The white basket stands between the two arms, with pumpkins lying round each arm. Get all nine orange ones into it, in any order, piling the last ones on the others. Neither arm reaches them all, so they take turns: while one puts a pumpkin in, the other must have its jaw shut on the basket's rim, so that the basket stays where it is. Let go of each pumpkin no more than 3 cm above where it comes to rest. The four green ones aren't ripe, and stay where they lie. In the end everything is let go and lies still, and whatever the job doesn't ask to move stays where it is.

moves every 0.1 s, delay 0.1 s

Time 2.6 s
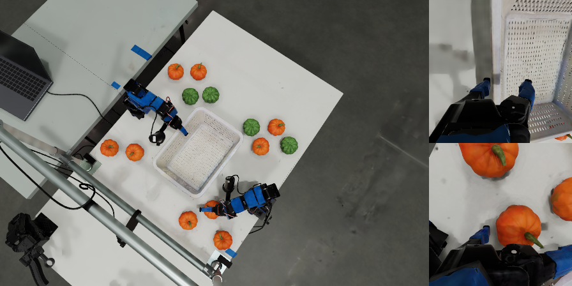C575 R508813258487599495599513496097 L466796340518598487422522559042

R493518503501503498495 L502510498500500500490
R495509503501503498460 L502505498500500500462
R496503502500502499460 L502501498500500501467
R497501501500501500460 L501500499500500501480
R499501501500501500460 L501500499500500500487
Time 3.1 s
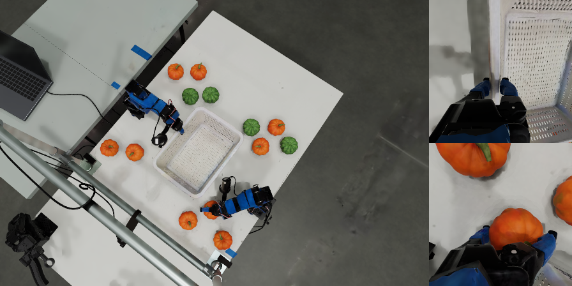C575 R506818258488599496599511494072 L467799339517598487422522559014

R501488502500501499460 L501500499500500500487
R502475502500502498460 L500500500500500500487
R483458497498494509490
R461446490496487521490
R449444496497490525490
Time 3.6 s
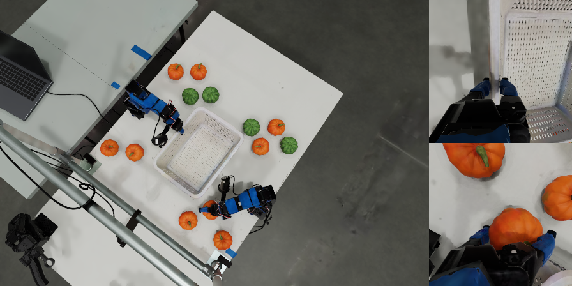C575 R500804257479598493598521501071 L467799339517598487422522559014

R446449505499495524490
R450463527500510517490
R453473544498523511490
R463488560497531505490
R470497568496535502490
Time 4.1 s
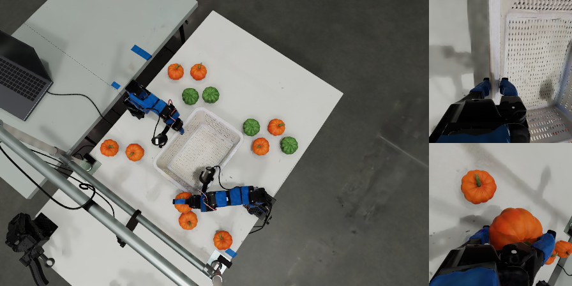C575 R474785270450586499585549482071 L467799339517598487422522559014

R482508571495535498490
R490516572495533496490
R494528560496523493490
R495537547498513492490
R496543524499502490490
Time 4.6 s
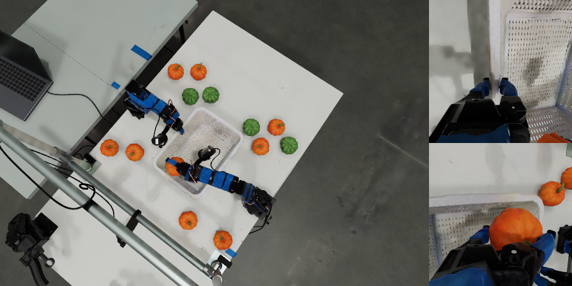C575 R467795301459590515570541441071 L467799339517598487422522559014

R495544510499495490490
R496538503499495492490
R498533502499498495490
R499525502
R499518502
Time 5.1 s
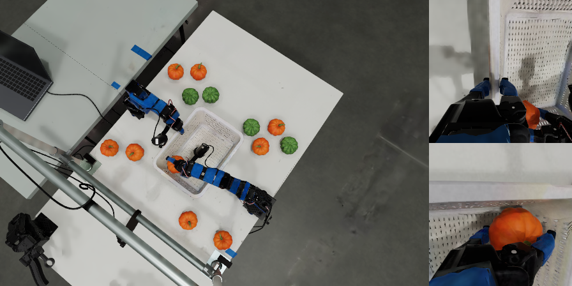C575 R465814303470595512576531443071 L467799339517598487422522559014

R500509501
R501502501
R501500502
R501499502
hold
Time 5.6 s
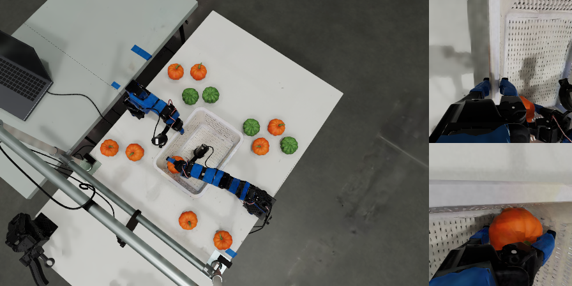C575 R465817303470595512576531443071 L467799339517598487422522559014

hold
hold
hold
R501500500500500499514
R501500499500500499509
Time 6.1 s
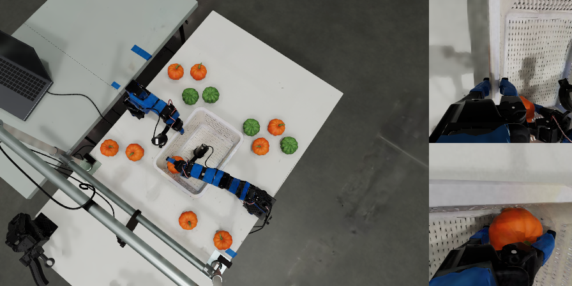C575 R465817303470595512577531444072 L467799339517598487422522559014

R502490500500501500507
R502478502501501502500
R499458492503496506500
R496444482505491509500
R496444462506482510500
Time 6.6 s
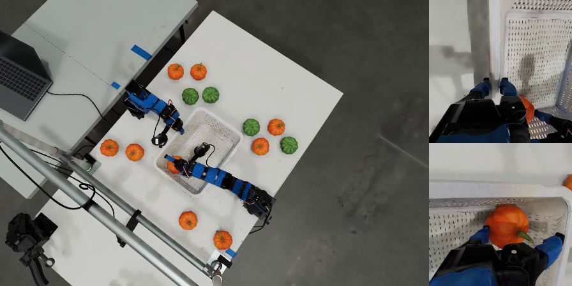C575 R466802301464592514576538448079 L467799339517598487422522559014

R497452445506475508500
R505465435504471503505
R514478430503470498505
R525491430503469494508
R532497432503467492505
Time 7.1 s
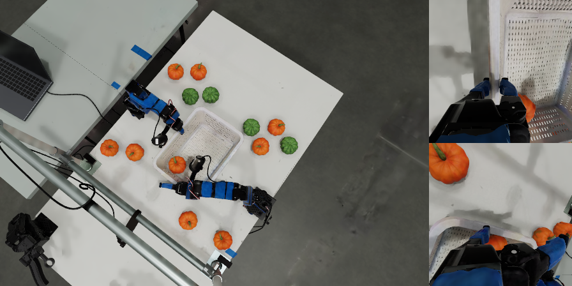C575 R470786270456590500590544493085 L467799339517598487422522559014

R541504438504467488507
R547508441505466487505
R553512451507466486507
R557514460508466485505
R556514472509469486500
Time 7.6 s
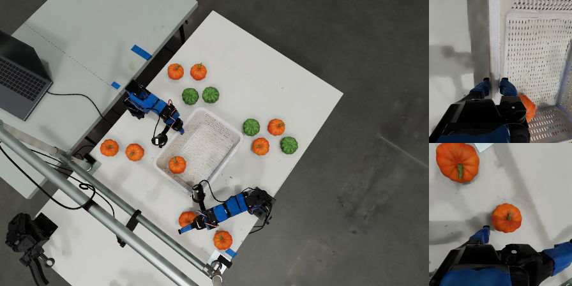C575 R494790244483598491584519550094 L467799339517598487422522559014

R554514480509471488500
R550514489510473488500
R546514495512474487500
R527516497513485488500
R510518498512494489500
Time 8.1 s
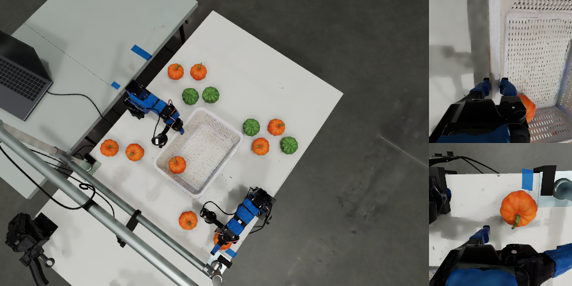C575 R516798238506600506557492582095 L467799339517598487422522559014

R503513499508498493500
R502504499503499497500
hold
hold
hold
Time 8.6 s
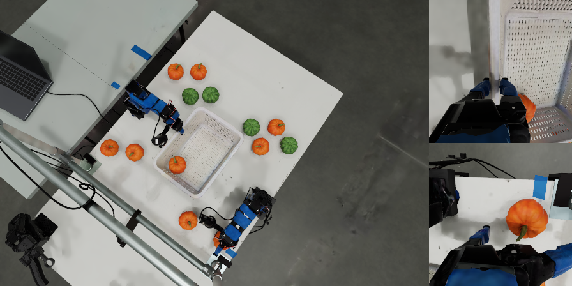C575 R517801238512598514555482582095 L467799339517598487422522559014

hold
hold
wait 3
R499511499
R498523497501500499500
R498529497
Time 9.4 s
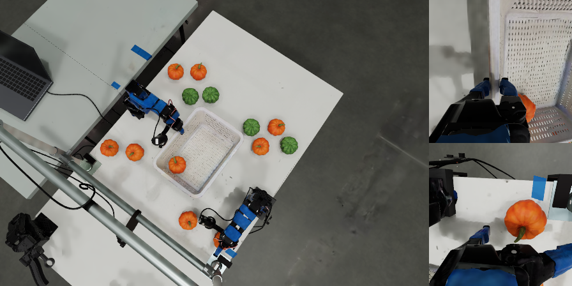C575 R516805237512598514554482582095 L467799339517598487422522559014

R499530498
R499525497501499499500
R498520496
R497511496500500500460
R498505497500500500460
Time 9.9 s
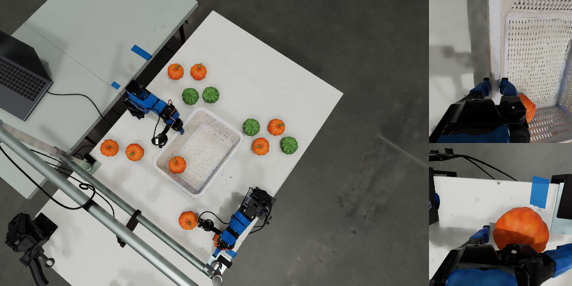C575 R516816236514597517553478582084 L467799339517598487422522559014

R498502498500500500460
R499502499500500500460
R501486500500500500460
R502469501501499499460
R479461505494513506490
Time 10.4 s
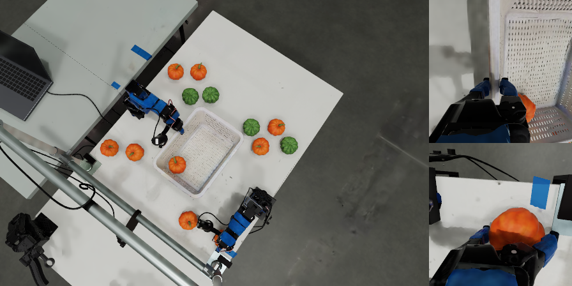C575 R516811236516597519553475581074 L467799339517598487422522559014

R456461510487526514490
R446465526487535516490
R445468536488539518490
R451470549490540518490
R459472556493538517490
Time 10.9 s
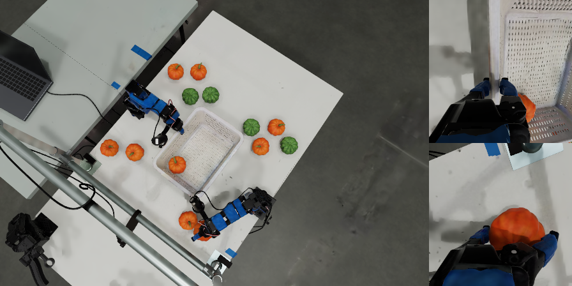C575 R493794247492600496589509545074 L467799339517598487422522559014

R469475565496537514490
R478479569498536512490
R492492573500534505490
R502502575500531498490
R510520560501514487490
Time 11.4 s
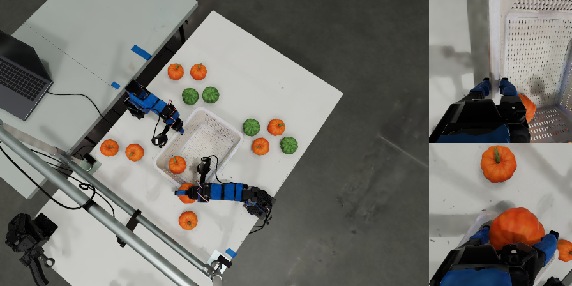C575 R483787281476597504596524487074 L467799339517598487422522559014

R515536545498497480490
R513543521495485479490
R509543505493479481490
R505538499493487484490
R503533501495497488490
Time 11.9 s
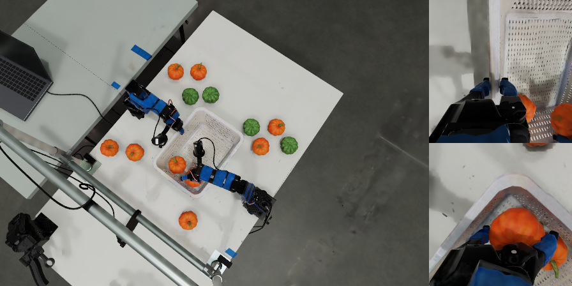C575 R489806290512599495599489509074 L467799339517598487422522559014

R501525501497500493490
R501519501498501495490
R500509502
R499503502
R498500503
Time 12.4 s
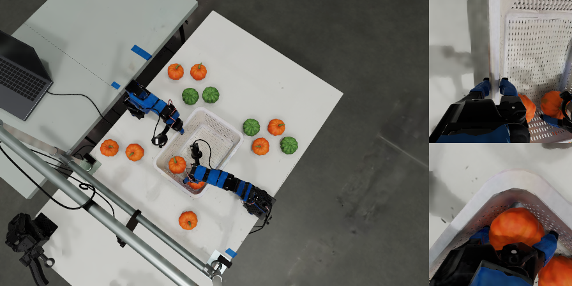C575 R490814290521597491597480511074 L467799339517598487422522559014

R499500503
R499500502
R499500502
R499500502
hold
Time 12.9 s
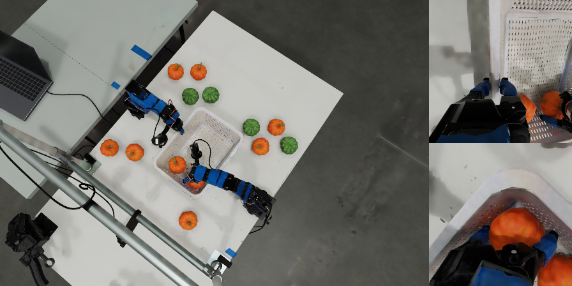C575 R490814290520597491598480511074 L467799339517598487422522559014

hold
hold
hold
R501499500500500500514
R502499501500501500509
R502488502501501503507
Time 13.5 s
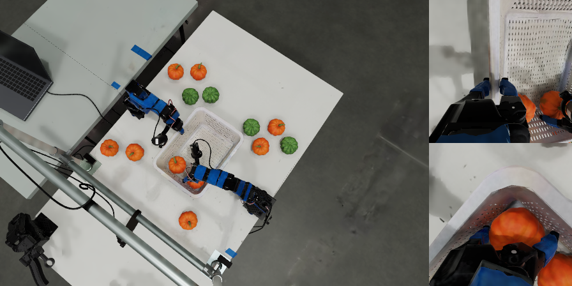C575 R490814291520598491598481510082 L467799339517598487422522559014

R501477502502501506500
R492460494506496516500
R485450486509490523500
R475452463508474526507
R469462441507458523507
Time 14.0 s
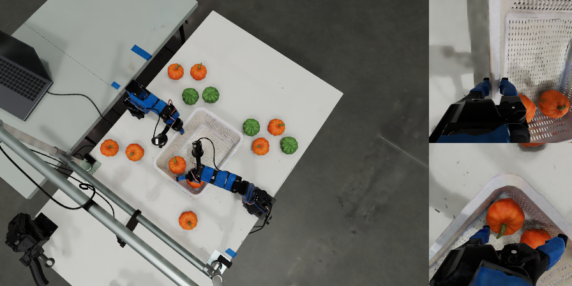C575 R483795287490599502597509523084 L467799339517598487422522559014

R480480435505455513512
R492494437504457504509
R507515452503464490505
R517531464504471481500
R514534479503483481500
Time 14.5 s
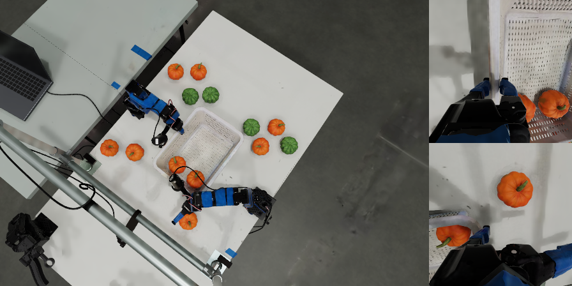C575 R479794261485599498560511579095 L467799339517598487422522559014

R507530488502492486500
R503518494501497492500
R503506496501498496500
R502500497
R502501498
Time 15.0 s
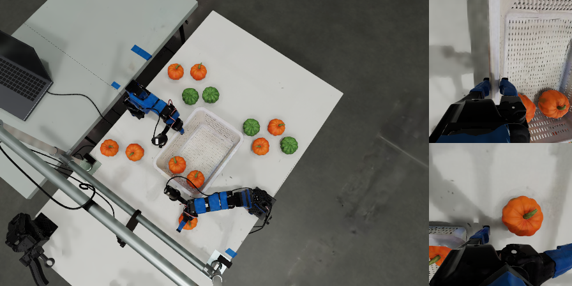C575 R481802258499600499556501583095 L467799339517598487422522559014

R502501497
R502501497
R502501499
hold
hold
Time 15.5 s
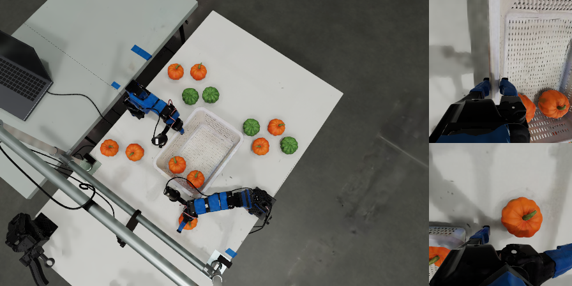C575 R481803258500600499556501583095 L467799339517598487422522559014

R499511497501498496500
R499522495501497493500
R500528494502498492500
R498528494501498494500
R497523494501498497500
R496519494500498499500
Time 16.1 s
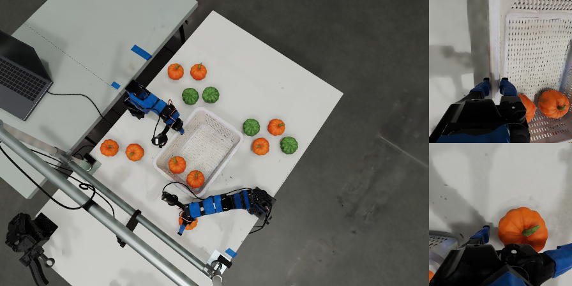C575 R481815255512599502551492585095 L467799339517598487422522559014

R496510495500498501460
R497505496500499501460
R497502498500500501460
R499503500500500499460
R501488499500500502460
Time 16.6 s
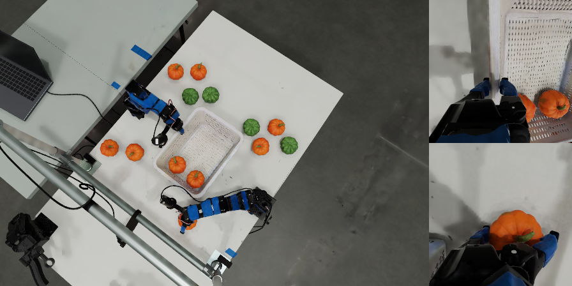C575 R479817253509600502550494587074 L467799339517598487422522559014

R502473499499500505460
R487455512496505518490
R473447525495510528490
R471447543496515531490
R475452553499517529490
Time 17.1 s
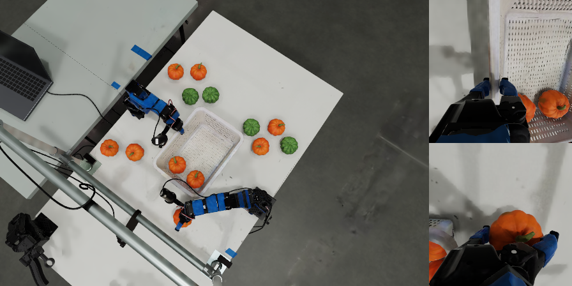C575 R472797260478598497556515582074 L467799339517598487422522559014

R489460563502519522490
R501471567504520514490
R516486569504521505490
R527501567502520496490
R537514560499519488490
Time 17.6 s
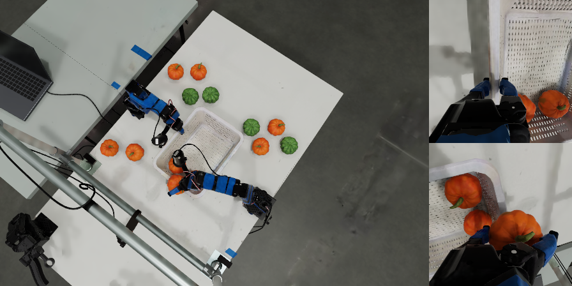C575 R473786292462592512575523562073 L467799339517598487422522559014

R543521551495517484490
R547528536491514480490
R547530525487512479490
R540533514485508479490
R531534507484506481490
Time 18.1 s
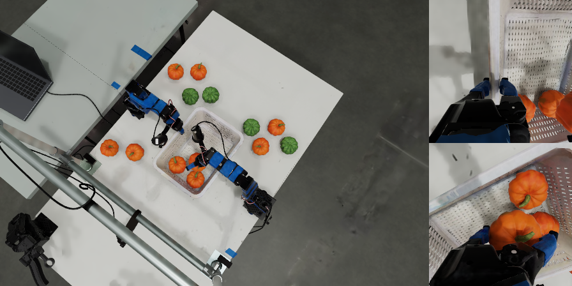C575 R495799309496600502590503543073 L467799339517598487422522559014

R518534501488504487490
R508532501493502492490
R503524501497501497490
R503519501
R502510501
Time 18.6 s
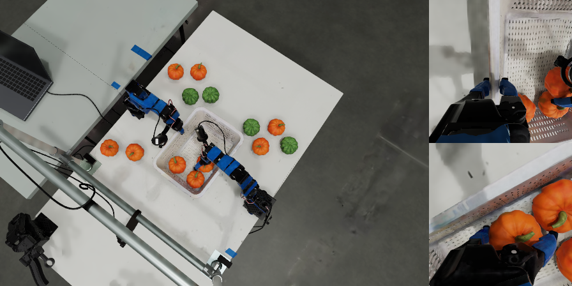C575 R499813308510599489591495541073 L467799339517598487422522559014

R502503501
R501500502
R502500502
R501501502
R501501502
R501500502
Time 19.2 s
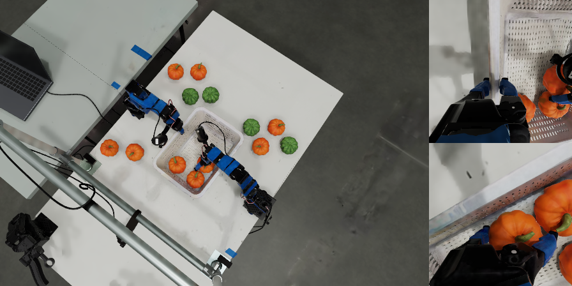C575 R500814308511599489591495541073 L467799339517598487422522559014

hold
hold
hold
hold
R501500500500500500514
R502500501500501500509
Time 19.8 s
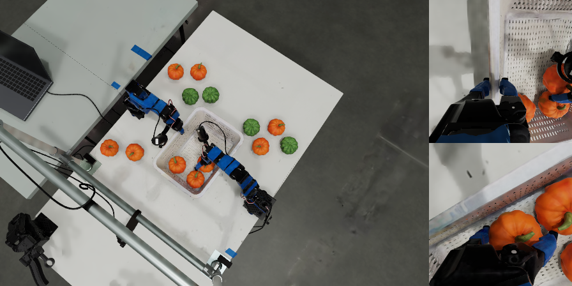C575 R500814308511599488591495540074 L467799339517598487422522559014

R501491500500501500507
R499482499
R500466505505499505500
R502455512511499511500
R517460529515499514500
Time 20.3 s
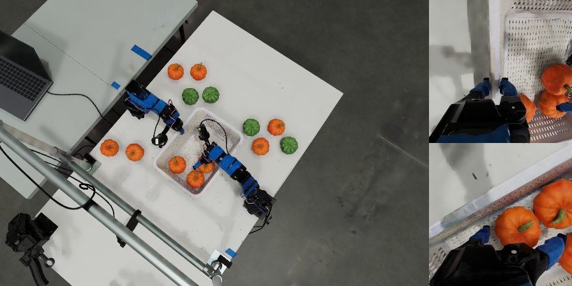C575 R501803310505600494592498540081 L467799339517598487422522559014

R530470543518498513500
R543478545518499508506
R551481541518499503506
R559488531514501498509
R563493524511502495506
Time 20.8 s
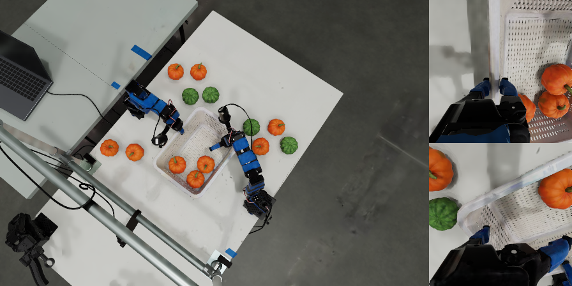C575 R522792331492597524589497545088 L467799339517598487422522559014

R564498514507502493508
R563502506504502492505
R556505498501502492500
R552507494500502493500
R544509490499501494500
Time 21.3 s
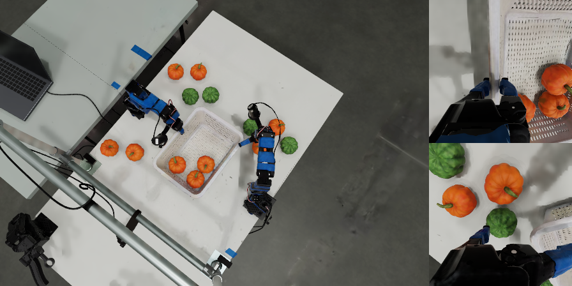C575 R552793335504595530588482544095 L467799339517598487422522559014

R539510488497501495500
R520515493498500497500
R503521498499499499500
R497514498
R498504499
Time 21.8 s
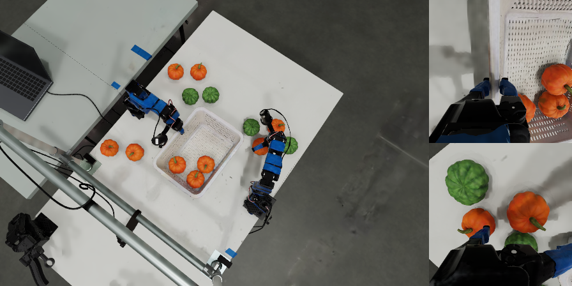C575 R562801331508596527588480544095 L467799339517598487422522559014

hold
hold
hold
hold
hold
R496511500500498500500
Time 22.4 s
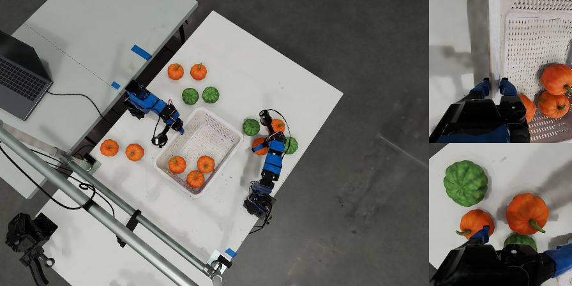C575 R562801331509596527587479544095 L467799339517598487422522559014

R493523501500497500500
R492529500499497500500
R492529501499496500500
R492525498498496501500
R491520497498496500500
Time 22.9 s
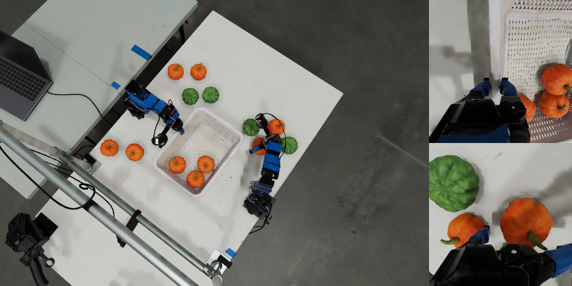C575 R560812333508595530585478547095 L467799339517598487422522559014

R492512497499497500460
R494506497498498500460
R496502499499499500460
R498502499500499500460
R499486498499500500460
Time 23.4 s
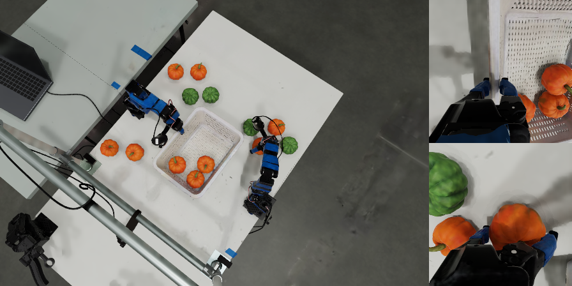C575 R558815332508595530584478550073 L467799339517598487422522559014

R500471497498500500460
R492452516511497498490
R484438537526494496490
R467439537529490498490
R455444531527488501490
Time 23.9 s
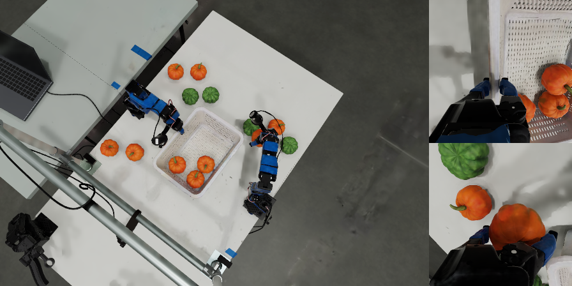C575 R552793341507585552579463550073 L467799339517598487422522559014

R440458517518482504490
R431471505510478504490
R427493490499474502490
R428510479491473498490
R446532473483471489490
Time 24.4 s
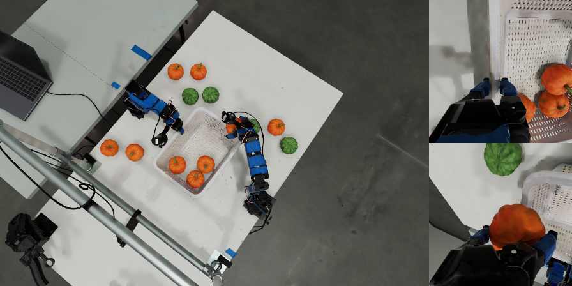C575 R518782342480578560556459572073 L467799339517598487422522559014

R463542472482470483490
R488550481483476482490
R506551490486482483490
R508543497491492491490
R502534501497499498490
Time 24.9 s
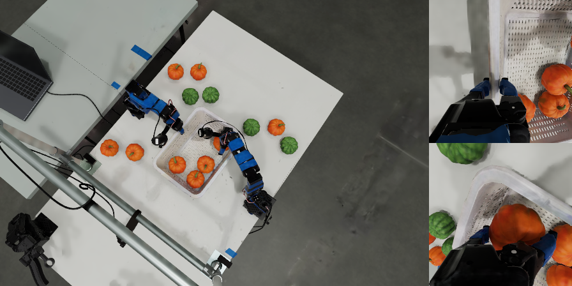C575 R510805334485594532514470594073 L467799339517598487422522559014

R501525502
R501520501
R502512500
R502504499
hold
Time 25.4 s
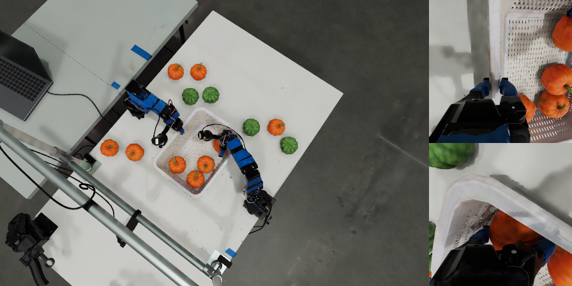C575 R510812335485594532514470594073 L467799339517598487422522559014

hold
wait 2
R501501501500501500514
R501500502500501500509
R500490501500500500507
R500482497
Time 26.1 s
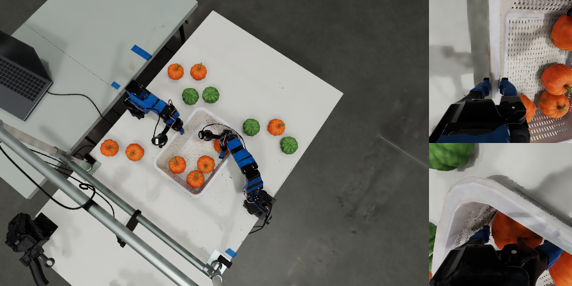C575 R511812335485594531515472595081 L467799339517598487422522559014

R501462500503501501500
R502446505507502503500
R516447520514511507500
R531456532517521510500
R551475532512529508507
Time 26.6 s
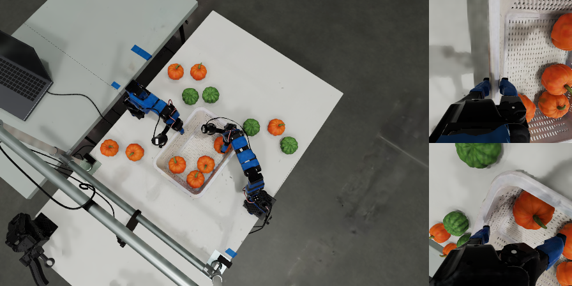C575 R517790342483587547530459586081 L467799339517598487422522559014

R562491528506533507507
R569501521503534506510
R570505515502533506506
R568508507501532506507
R566509502502531505505
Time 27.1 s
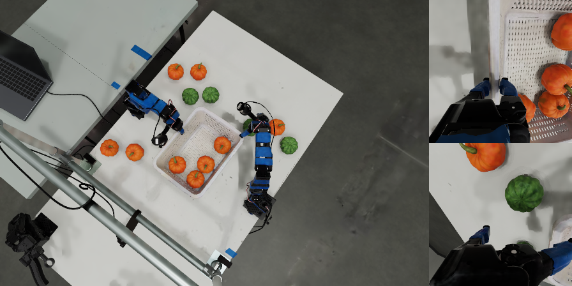C575 R551789351506582557576460551093 L467799339517598487422522559014

R560510497501527505500
R555511493500525504500
R547511491501522504500
R542511489501520503500
R525517495501511502500
